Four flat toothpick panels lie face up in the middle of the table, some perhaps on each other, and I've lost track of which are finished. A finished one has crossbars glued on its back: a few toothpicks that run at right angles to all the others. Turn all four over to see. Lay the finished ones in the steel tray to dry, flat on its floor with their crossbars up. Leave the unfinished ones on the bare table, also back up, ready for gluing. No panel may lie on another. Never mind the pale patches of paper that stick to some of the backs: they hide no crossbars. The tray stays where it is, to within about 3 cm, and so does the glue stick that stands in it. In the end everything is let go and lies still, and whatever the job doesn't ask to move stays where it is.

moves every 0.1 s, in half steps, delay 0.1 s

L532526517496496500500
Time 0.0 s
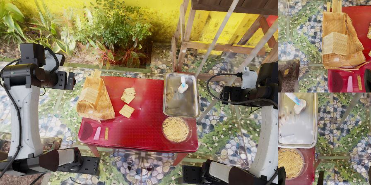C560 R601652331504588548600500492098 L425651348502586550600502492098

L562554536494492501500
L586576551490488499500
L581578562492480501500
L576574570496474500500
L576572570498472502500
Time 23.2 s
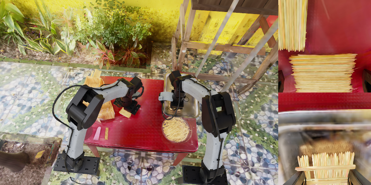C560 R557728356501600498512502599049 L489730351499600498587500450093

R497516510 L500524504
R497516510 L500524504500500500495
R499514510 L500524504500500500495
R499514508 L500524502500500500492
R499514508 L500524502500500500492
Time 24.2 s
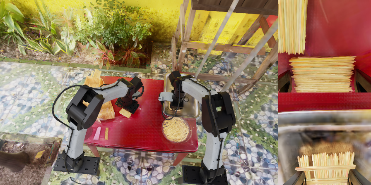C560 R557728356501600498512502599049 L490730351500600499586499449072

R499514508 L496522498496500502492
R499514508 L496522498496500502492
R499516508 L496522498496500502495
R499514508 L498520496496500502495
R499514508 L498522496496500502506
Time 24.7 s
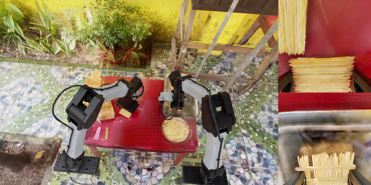C560 R557728356501600498512502599049 L490730351500600499586499449070

R497514508 L496522498
R497514508 L496522498
R499514508 L496522498
R499514508 L498522496
R499516508 L498522496
R499514508 L496522498
R499514508 L496522498
R499514508 L496522496
R497514508 L498522496
R497514508 L498522496
R497514508 L496522498
R499516508 L496522498
R499504508 L498498498
R499492508 L500476498
R499492508 L502454498496498500500
R497494510 L504430502496498496500
R497494510504500502515 L514404503496494482500
R497494510504500502515 L522382502493492469500
R499494514504500502510 L534358496489488449500
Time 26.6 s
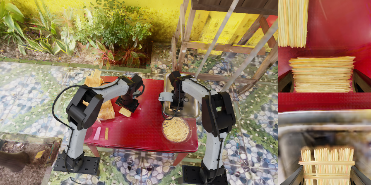C560 R557727355501600496512504599062 L491725350501600495587496450070

R498496520508500501500 L540336500487482431500
R496472523508500501500 L546332497483480419500
R496450521508500501500 L551338491481480414500
R490428515509500507500 L553354488479482412500
R486416501505500512500 L553366486478482410500
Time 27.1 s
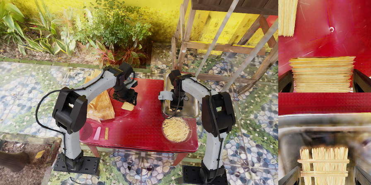C560 R556725358500600499512501599063 L495704351540591487583458464070

R470402487503500526532 L547378485478482408500
R456386483506498540532 L543384487478480408500
R437378476508498557516 L544382493482480405500
R425376472509498569500 L544376501486480403500
R416382469508496578500 L543368504488482401500
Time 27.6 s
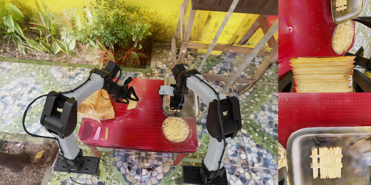C560 R547707355473596503513500599094 L500694347581556485555417490070

R414392463506494580500 L539362510489482399500
R416402469507494582500 L534360513494486406500
R419404474509494586500 L528358515499488412500
R426406482511496587500 L522360516506492425500
R430406487513496587500 L515368508509496435500
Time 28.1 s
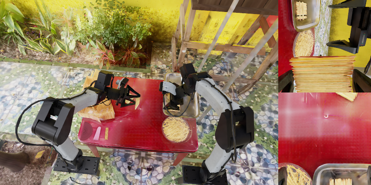C560 R536696349436577503510505599094 L504688349597523493523403507070

R434402489513496589500 L508382501513500448500
R437398491515496589500 L504402496514504460500
R441396492518496591500 L501422494515506474500
R443390494520496590500 L501434494514508482500
R449390497523494582500 L499448492515508488500
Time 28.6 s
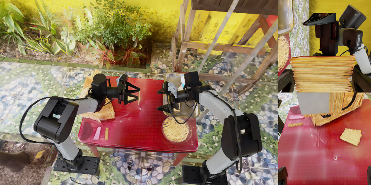C560 R526688346406535507511510599094 L505678350600504497504400507070

R456386501524494576500 L499458492513506491500
R464390500527492562500 L499464494511506493500
R469400493524492552500 L499468494510506495500
R477422490520492538500 L500474496508504497500
R485444492515494525500 L500478498508502497500
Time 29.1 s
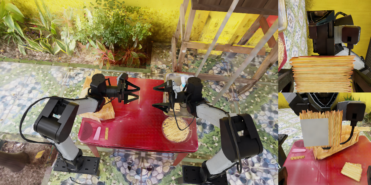C560 R521679347400507507508507599094 L505676349600501494501400504070

R493454493514496515500 L500478502508500497500
R495464494513498509500 L500482502506500497500
R497476494509498507500 L500486502
R497482494507498505500 L500494502
R497488494506498503500
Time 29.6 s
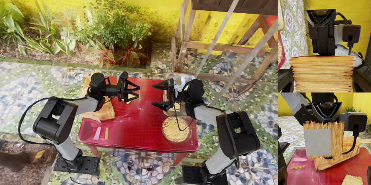C560 R521674346400501506506503600094 L505673349600500494500400501070

R498492496
R498496498
hold
hold
hold
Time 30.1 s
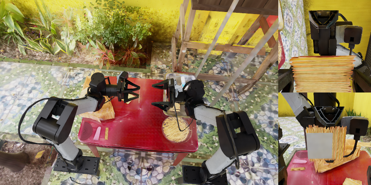C560 R521674346400501506506501600094 L505673349600500494500400501070

hold
R478500500
R458498498
R444498500
R447498510500506500500
R462496522500510500500
